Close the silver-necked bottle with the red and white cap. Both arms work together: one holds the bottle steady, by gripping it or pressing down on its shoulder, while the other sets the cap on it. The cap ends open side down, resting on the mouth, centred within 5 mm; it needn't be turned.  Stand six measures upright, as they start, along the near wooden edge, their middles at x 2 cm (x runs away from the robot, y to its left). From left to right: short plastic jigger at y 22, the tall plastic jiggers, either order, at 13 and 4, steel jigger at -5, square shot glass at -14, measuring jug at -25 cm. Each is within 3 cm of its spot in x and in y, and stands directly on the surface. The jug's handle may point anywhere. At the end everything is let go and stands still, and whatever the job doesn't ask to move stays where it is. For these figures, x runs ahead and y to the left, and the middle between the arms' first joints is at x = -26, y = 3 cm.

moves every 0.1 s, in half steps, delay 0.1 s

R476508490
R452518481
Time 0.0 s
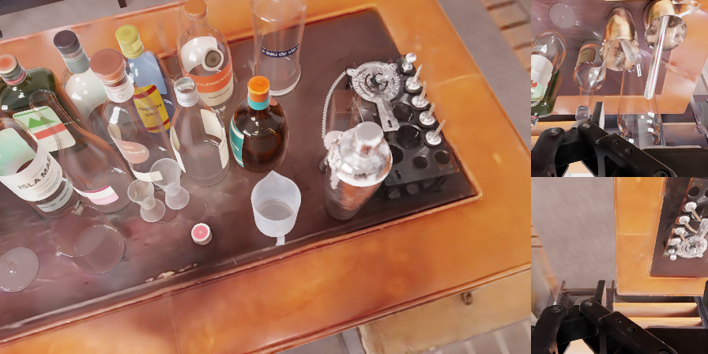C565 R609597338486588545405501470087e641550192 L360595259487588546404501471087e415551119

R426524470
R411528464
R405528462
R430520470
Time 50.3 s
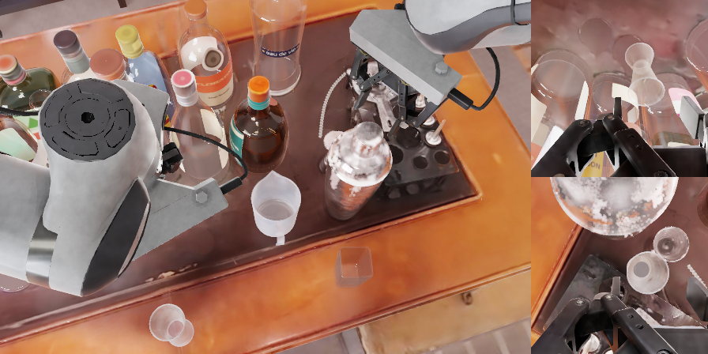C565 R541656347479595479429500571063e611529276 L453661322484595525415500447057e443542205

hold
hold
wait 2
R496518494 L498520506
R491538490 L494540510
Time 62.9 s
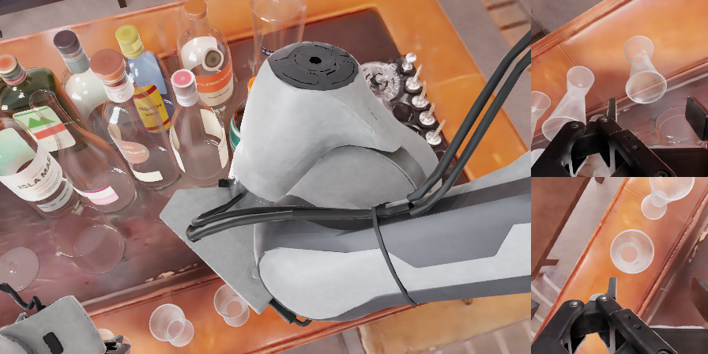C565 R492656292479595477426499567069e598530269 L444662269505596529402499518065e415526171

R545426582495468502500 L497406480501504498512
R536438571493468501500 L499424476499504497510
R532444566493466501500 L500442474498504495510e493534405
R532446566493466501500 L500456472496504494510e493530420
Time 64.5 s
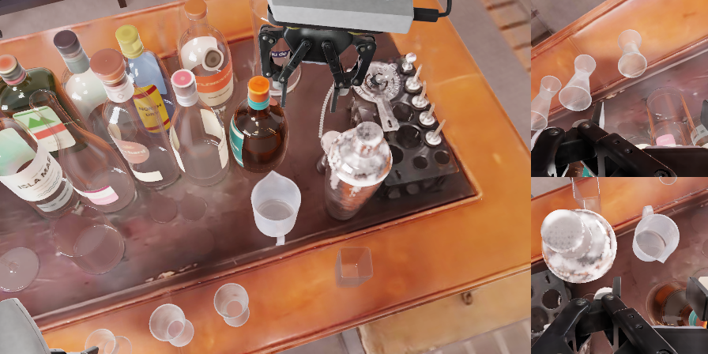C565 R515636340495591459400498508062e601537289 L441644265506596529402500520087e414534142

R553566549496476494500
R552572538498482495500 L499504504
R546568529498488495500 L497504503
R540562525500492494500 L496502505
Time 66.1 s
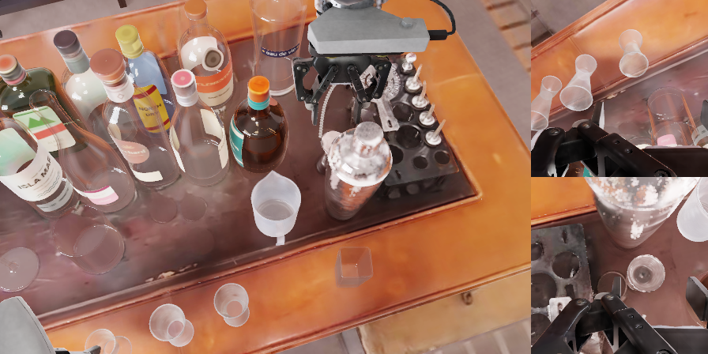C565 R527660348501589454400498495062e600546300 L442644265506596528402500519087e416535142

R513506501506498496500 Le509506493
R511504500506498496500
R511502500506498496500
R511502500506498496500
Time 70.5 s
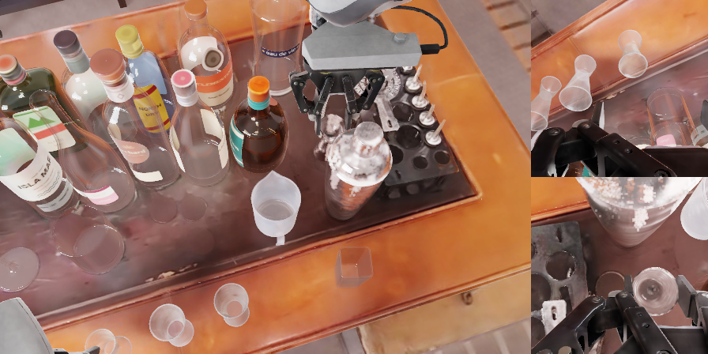C565 R526661348502590457400500494043e598545299 L441645265505596528402500519087e417535141

R465326501498532499490
R454334471497538501490
R452376438498540499490
R452414414498538499490
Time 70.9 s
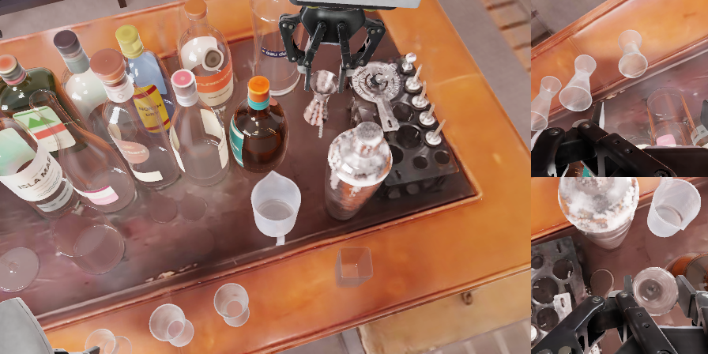C565 R519639351495590457400499509043e600542295 L441645265505596528402500519087e417535141

R456446400496536499490
R474470419498526499490
R480484421501528498490
R481492417502532501490
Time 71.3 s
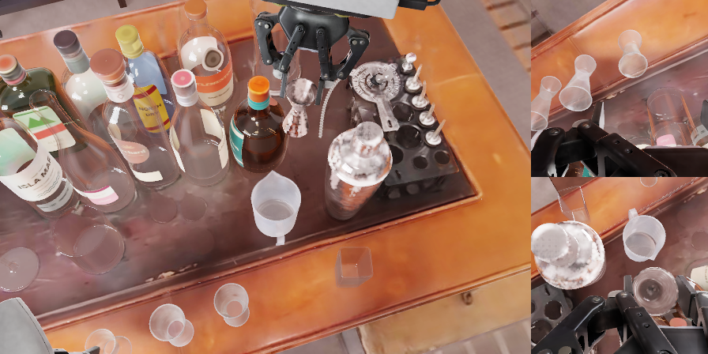C565 R511632340489590457403500524043e600537288 L441645265505596528402500519087e417535141

R475494406502536501490
R487492424502528501490
R493494420503528499490
R495496416503532499490
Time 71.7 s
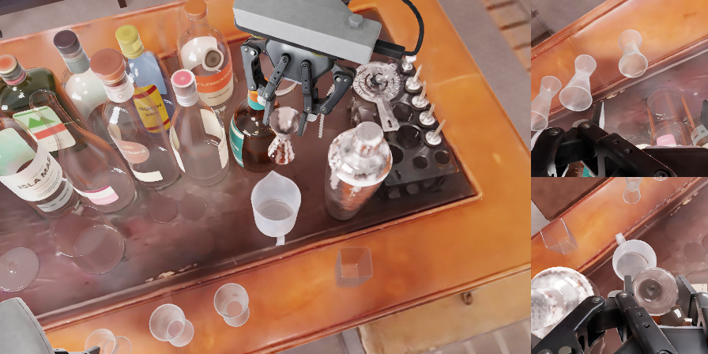C565 R505633329484590459407501538043e601533281 L441645265505596529402500519087e417535141

R493502405502536501490
R499500422503528499490
R509506419504528500490
R514510417504530500490
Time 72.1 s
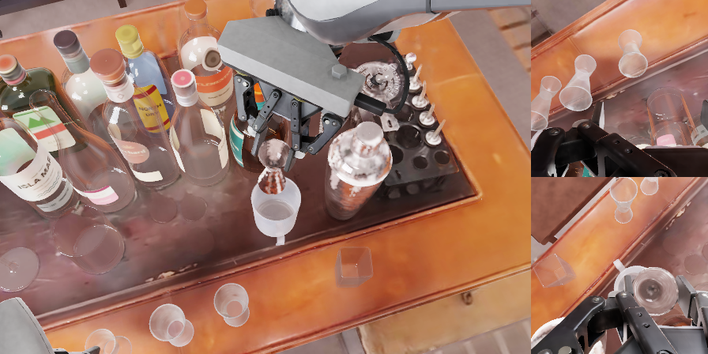C565 R502635319479589461413501550043e603530274 L441645265505596529402500519087e417535141

R516518407504534501490
R519512421504528500490
R529518423504526500490
R534524425504528500490
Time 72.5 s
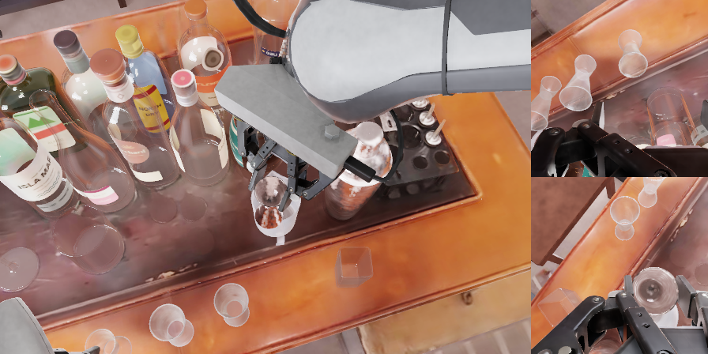C565 R501639307474589464421501561043e605528267 L441645265505596529402500519087e417535141

R538532421504530500490
R537526435504524500490
R538536438504518500490
R536544443504516500490
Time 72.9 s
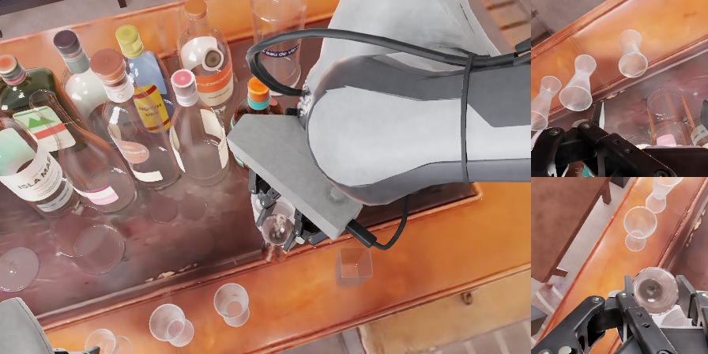C565 R503645297470590467428501569043e607526260 L441645265505596529402500519087e417535141

R536556441504516500490
R530544452504512500490
R527548465504508500490
R519548480504506501490
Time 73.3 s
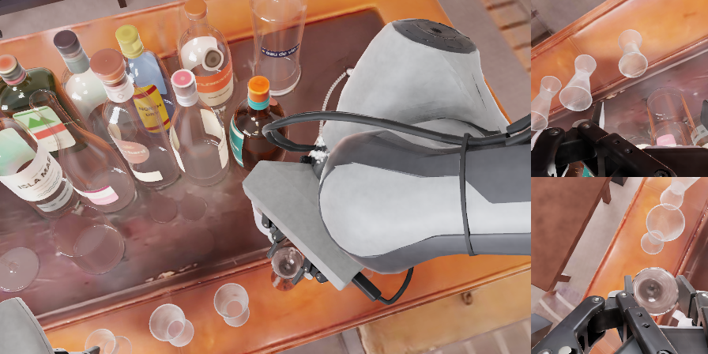C565 R507655288469590470432501573043e607526258 L441645265505596529402500519087e417535141

R514550486
R511552489
R506542491
R502534494
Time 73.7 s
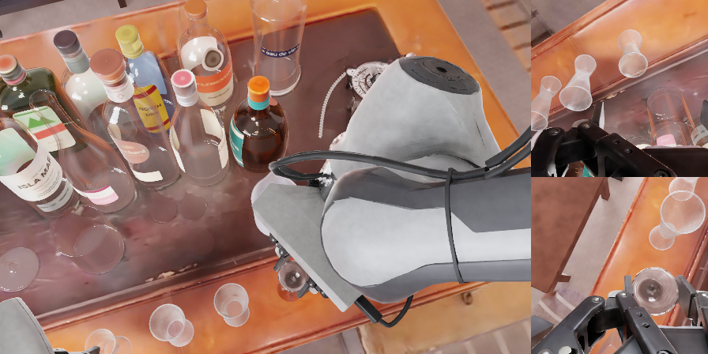C565 R509661287469590471434501575043e605526259 L441645265505596529402500519087e417535141

R501526496
R501522498
R501520498
R499518497
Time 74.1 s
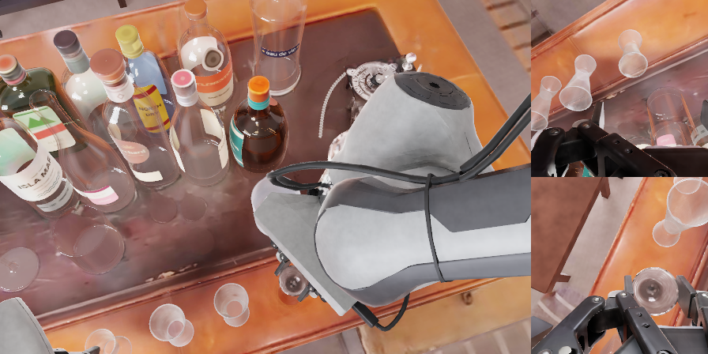C565 R509666287469590471434501575043e603527263 L441645265505596529402500519087e417535141

R500518496
R500516496
R499510497
R499504497
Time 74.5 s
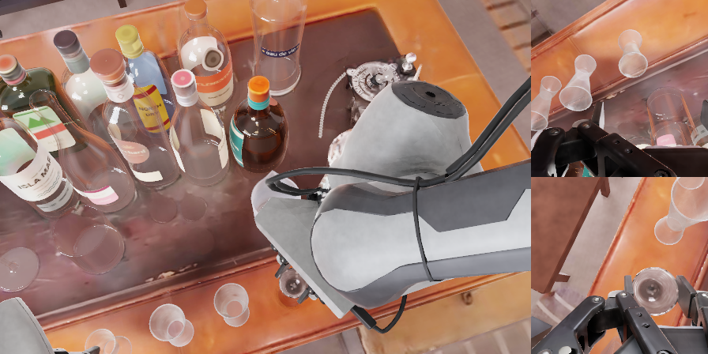C565 R509669287469590471434501575043e601528265 L441645265505596529402500519087e417535141

hold
R498496499
R496494499
R498494499
